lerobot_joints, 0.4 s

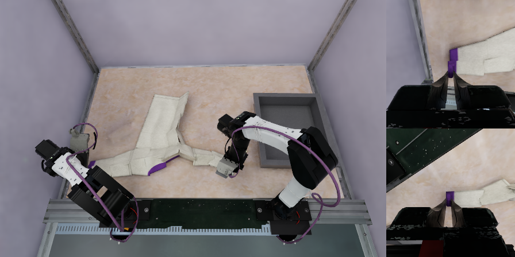R joints 40 95 61 -70 -24 -113, 156 -123 54, -43 18 -88, 48 87 -5, 11. L joints 55 65 38 -41 19 53, 149 473 58, 45 11 -89, 1 -99 -12, 12. Camera -173 7 947, 50 3 -87, 1 -100 -3
{"right_j1.pos": 39.7, "right_j2.pos": 95.1, "right_j3.pos": 61.2, "right_j4.pos": -69.8, "right_j5.pos": -24.0, "right_j6.pos": -113.3, "right_grip.pos": 13, "left_j1.pos": 55.2, "left_j2.pos": 65.0, "left_j3.pos": 37.6, "left_j4.pos": -41.1, "left_j5.pos": 18.7, "left_j6.pos": 53.2, "left_grip.pos": 13}

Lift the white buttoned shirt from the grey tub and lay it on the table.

{"right_j1.pos": 40.4, "right_j2.pos": 95.5, "right_j3.pos": 60.4, "right_j4.pos": -71.0, "right_j5.pos": -23.3, "right_j6.pos": -113.3, "right_grip.pos": 0, "left_j1.pos": 55.2, "left_j2.pos": 66.5, "left_j3.pos": 37.5, "left_j4.pos": -41.7, "left_j5.pos": 20.2, "left_j6.pos": 53.7, "left_grip.pos": 0}
